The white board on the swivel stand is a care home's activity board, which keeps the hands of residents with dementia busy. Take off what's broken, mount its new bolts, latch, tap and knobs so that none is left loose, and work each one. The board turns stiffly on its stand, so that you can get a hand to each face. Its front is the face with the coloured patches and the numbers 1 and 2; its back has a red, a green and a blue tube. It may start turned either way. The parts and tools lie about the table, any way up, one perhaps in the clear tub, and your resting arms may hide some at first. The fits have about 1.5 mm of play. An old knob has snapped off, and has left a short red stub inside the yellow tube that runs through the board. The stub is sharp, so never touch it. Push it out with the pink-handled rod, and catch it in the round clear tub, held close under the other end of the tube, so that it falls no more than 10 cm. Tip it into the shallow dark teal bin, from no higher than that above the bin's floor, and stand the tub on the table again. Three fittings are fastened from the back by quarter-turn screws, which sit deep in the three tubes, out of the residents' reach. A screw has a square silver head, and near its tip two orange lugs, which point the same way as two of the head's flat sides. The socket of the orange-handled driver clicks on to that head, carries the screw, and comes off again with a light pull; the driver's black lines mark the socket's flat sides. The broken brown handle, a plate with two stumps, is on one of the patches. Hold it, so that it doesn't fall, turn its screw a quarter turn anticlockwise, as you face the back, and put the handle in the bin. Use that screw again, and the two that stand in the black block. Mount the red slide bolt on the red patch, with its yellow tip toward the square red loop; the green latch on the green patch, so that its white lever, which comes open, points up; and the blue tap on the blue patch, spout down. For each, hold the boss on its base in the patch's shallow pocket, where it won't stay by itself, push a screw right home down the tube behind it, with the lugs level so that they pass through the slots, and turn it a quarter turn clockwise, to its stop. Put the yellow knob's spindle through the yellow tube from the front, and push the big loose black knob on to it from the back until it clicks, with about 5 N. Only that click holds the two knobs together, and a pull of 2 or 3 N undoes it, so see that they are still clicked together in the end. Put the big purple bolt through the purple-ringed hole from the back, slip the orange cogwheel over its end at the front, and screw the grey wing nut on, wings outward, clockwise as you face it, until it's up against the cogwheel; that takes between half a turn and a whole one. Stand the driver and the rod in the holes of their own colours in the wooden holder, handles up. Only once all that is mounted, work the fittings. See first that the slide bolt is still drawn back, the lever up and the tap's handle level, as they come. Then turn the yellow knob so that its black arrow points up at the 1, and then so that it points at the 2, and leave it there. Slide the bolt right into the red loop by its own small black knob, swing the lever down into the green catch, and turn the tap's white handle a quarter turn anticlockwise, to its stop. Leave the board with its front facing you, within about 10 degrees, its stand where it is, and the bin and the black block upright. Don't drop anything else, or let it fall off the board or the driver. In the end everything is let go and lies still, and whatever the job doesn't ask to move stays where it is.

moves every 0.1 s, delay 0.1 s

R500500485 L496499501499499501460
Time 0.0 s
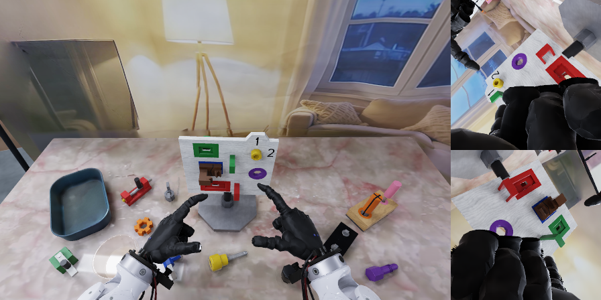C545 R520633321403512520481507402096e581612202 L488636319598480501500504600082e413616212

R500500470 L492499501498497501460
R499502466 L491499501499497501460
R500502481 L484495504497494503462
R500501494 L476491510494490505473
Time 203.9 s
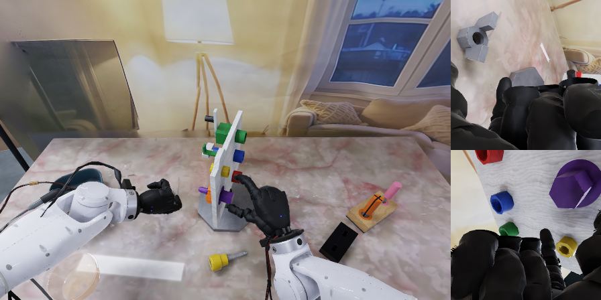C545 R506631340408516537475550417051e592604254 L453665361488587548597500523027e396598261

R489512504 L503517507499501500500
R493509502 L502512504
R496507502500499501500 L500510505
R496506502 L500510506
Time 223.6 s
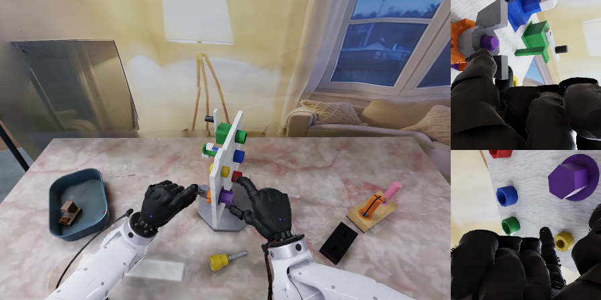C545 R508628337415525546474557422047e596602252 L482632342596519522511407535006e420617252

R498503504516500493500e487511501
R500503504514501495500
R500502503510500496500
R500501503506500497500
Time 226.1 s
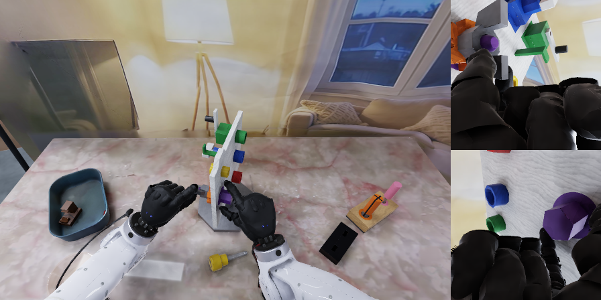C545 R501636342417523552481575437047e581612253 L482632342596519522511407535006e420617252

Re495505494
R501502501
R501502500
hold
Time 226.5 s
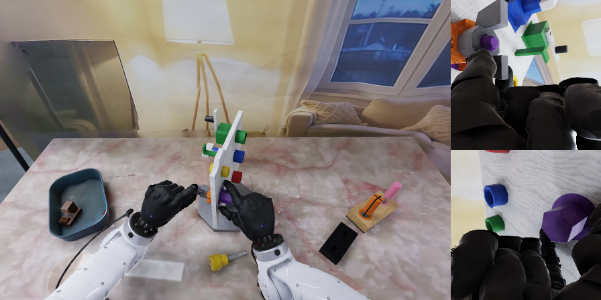C545 R501636342418523552481575437047e580613252 L482632342596519522511407535006e420617252

hold
R500500500500500500460
R500500500500500500460
R502500501500501500474
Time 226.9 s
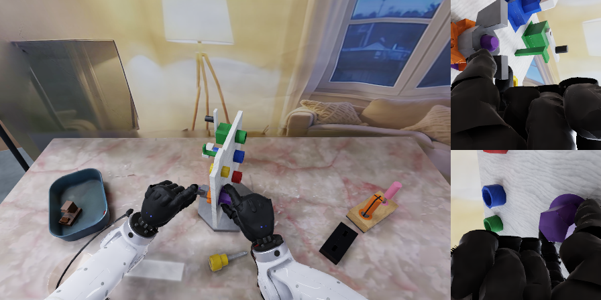C545 R501637341417523551481575437030e580613252 L482632342596519522511407535006e420617252

R502500501500501500474
R502500501500501500474
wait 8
R501500501497500501490
R500500502493500502490
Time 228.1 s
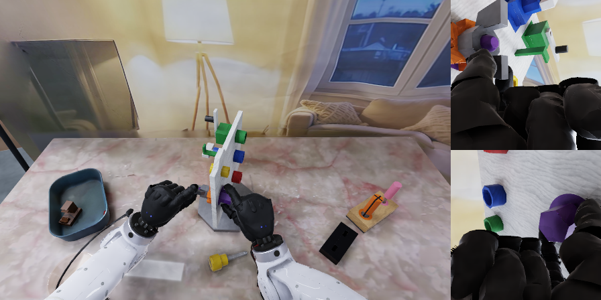C545 R501636341417523551480573435029e581612251 L482632342596519522511407535006e420617252

R500501502487500504490
R500501501483500505490
R502501499482500505490
R503501498482500505490
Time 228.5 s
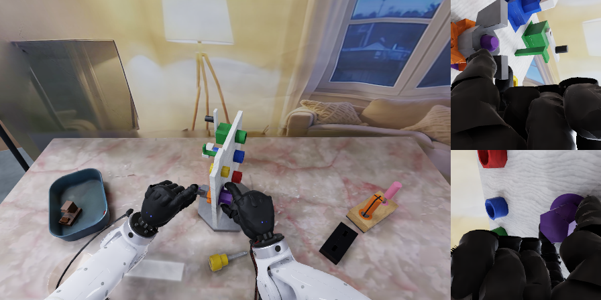C545 R501636342416527546476558422029e585611250 L482632342596519522511407535006e420617252

R502501498483500505490
R501502499483500504490 L501500500
R501502499483500504490
R501502498482500504490e508497493
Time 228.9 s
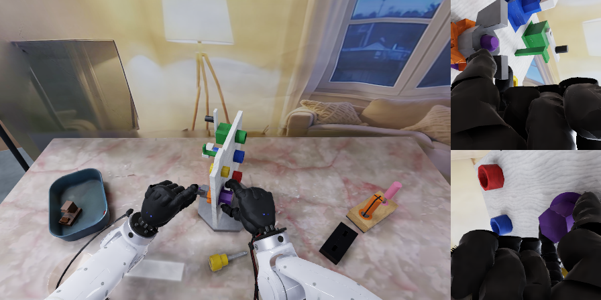C545 R501636342413532538472532409025e590609248 L482632342596519522511407535006e420617252

R500503498482500505490e506498494
R498503499483500505490
R497503499483500504490
R498502499483500504490 L500500500
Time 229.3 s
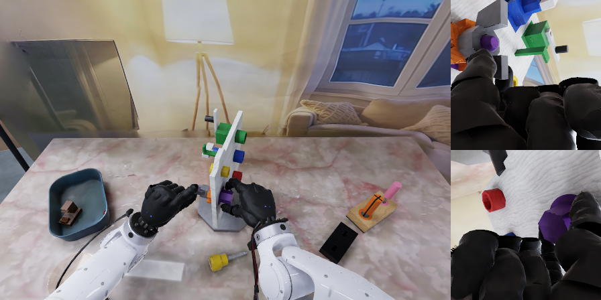C545 R501637342411534531470509405023e592608247 L482632342596519522511407535006e420617252

R499501498483499505490
R500500497483499505490
R499500498483500505490
R497501498483500505490 L499500500
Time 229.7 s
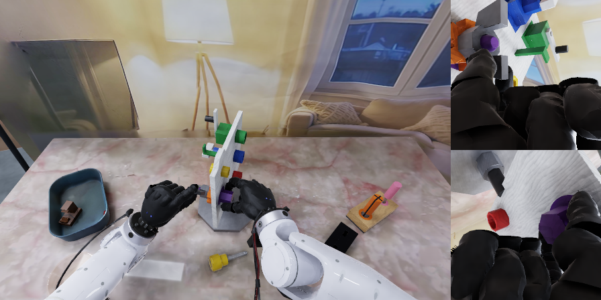C545 R501637342409533523470483406020e593606248 L482632342596519522511407535006e420617252

R496503498483499505490
R494503497482499505490
R495503496482499505490 L498500500
R497502496482498505490
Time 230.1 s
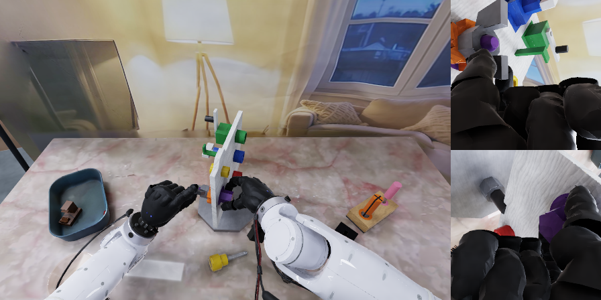C545 R500637343406531515472456415017e593605251 L482632342596519522511407535006e420617252

R497502496482498505490
R497502495482499505490e496501506 L500500500
R497502495482499505488e495501506 L501500501
R497501495482499506489
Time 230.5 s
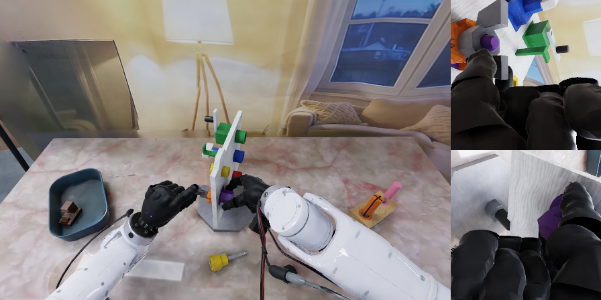C545 R500638342404526507477434429012e592604255 L482632342596519522511407535006e420617252

R497500497483499505491
R497499498483499505493 L499500501
R497499499487499504494
R498499499490499504494 L498500501
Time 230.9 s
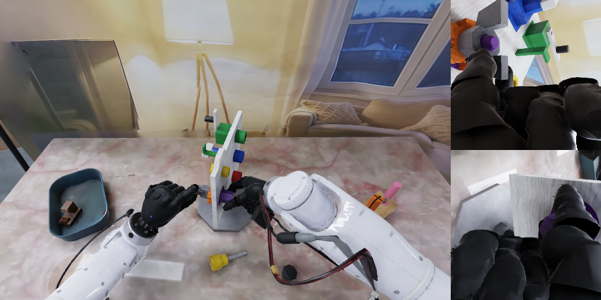C545 R500638341402521502481420444009e590604258 L482632342596519522511407535006e420617252

R498499499495499502495
R497499500
R495499500
R494500499 L498500500
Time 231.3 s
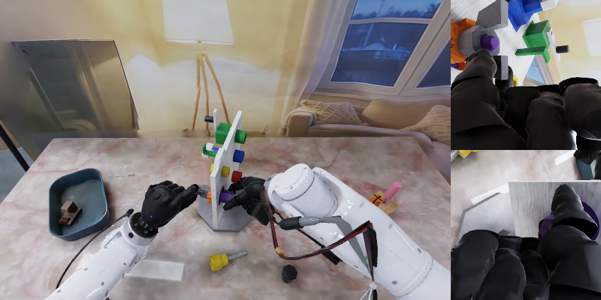C545 R500638341402520501483416448008e590603259 L482632342596519522511407535006e420617252

R500500500500500500496 L500500500
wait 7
R499500500500500500540
R499500500500500500540
R499499500500500500532
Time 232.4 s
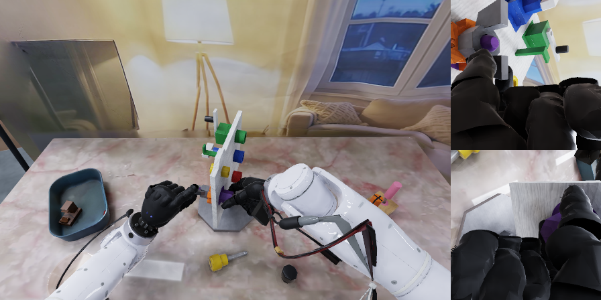C545 R500639341402520501482416449039e590603259 L482632342596519522511407535007e420617252

R499498501501500500509
R499497502501500500506
R499497502
R498497502
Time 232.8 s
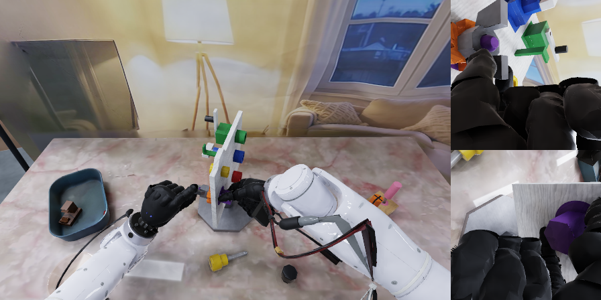C545 R500639341402520500482416449043e590603259 L482632342596520522511407535007e420617252

R498497502
R498497502
R498496502
R501496502
R503496501
R510497499
R518499496
R525503491501498497500
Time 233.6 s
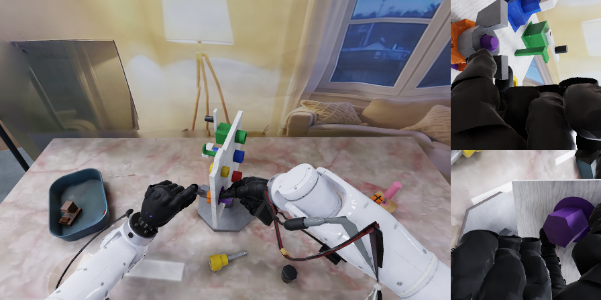C545 R504638340402520501483417447047e593601257 L482632342596520522511407535006e420617252

R526504489503496495500
R523506488506493492500
R519509486507491490500
R514509486507489489500
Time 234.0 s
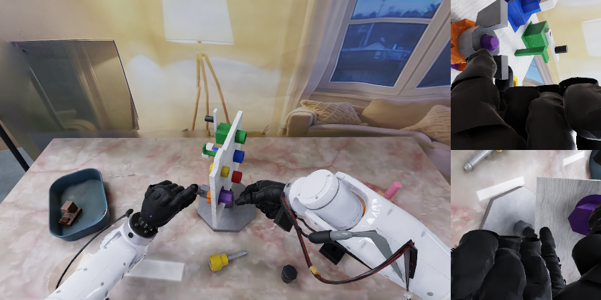C545 R514640336405532493480424438047e601596254 L482632342596520522511407535006e420617252

R513509487508489488500
R512509487509489488500
R512509486509488488500
R511509486508488488500
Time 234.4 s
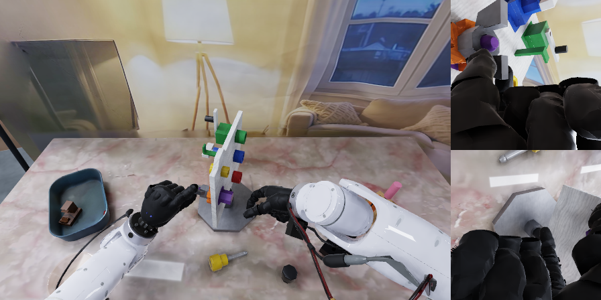C545 R519643331414549483479437425047e606590253 L482632342596520522511407535006e420617252

R511509487508489488500
R511509487509489488500
R512509486509488487500
R512509486508488487500
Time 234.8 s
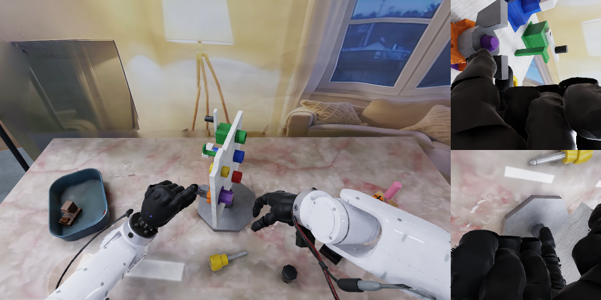C545 R523646326428566478482452414047e609585251 L482632342596520522511407535006e420617252

R512509486508489488500
R512509486509489488500
R511510486509489488500
R511509486508489488500
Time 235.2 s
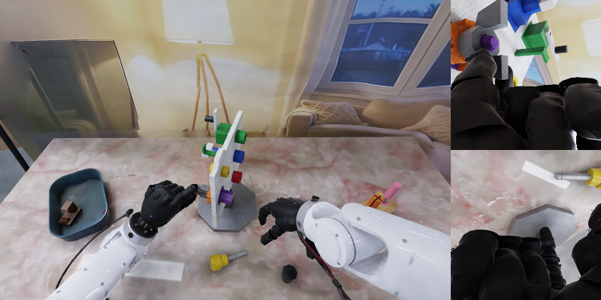C545 R528650322445580477489466406047e612581249 L482632342596520522511407535006e420617252

R511509486508488488500
R512509486508488488500
R512510486508489488500
R512509486508489488500
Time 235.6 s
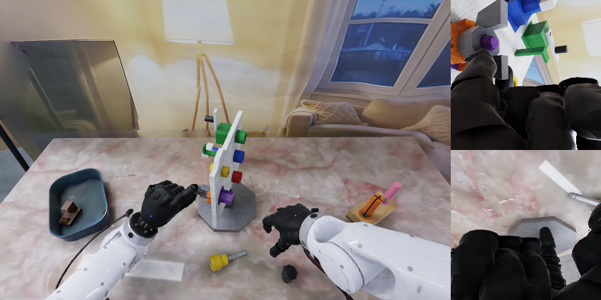C545 R533652318461590480499478402047e614579247 L482632342596520522511407535006e420617252

R511509485508489489500
R512510486509489488500
R512510485508489488500
R506507489504494493500
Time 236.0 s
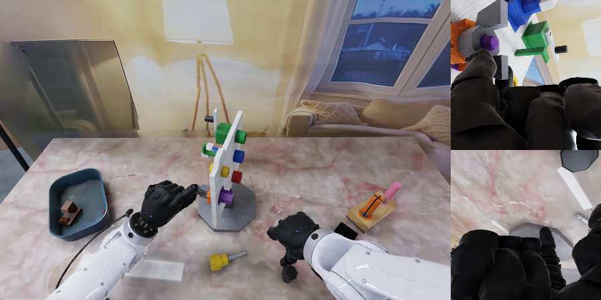C545 R537655313480597488513491401047e616576245 L482632342596520522511407535006e420617252

R506507490503495494500
R507506492505493493500
R508507490504493493500
R504505493503496496500
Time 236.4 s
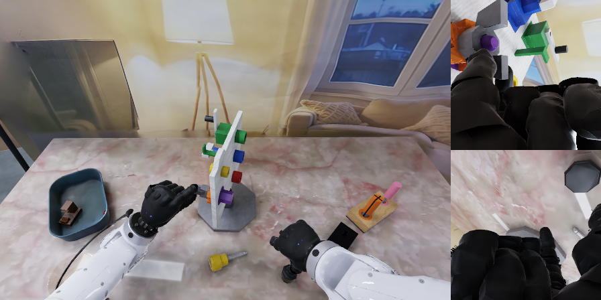C545 R540657311490599493521495402047e616575243 L482632342596520522511407535006e420617252

R503504494502497497500
R504504494503496496500
R505504494503496495500
R504505493502497496500
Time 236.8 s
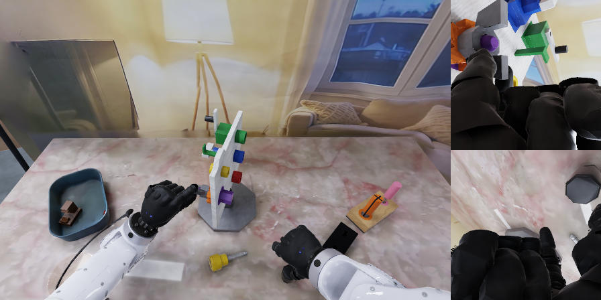C545 R541658309496600498526499403047e617574242 L482632342596520522511407535006e420617252

R503504494502497497500
R503504495502497497500
R502502496
R501502497
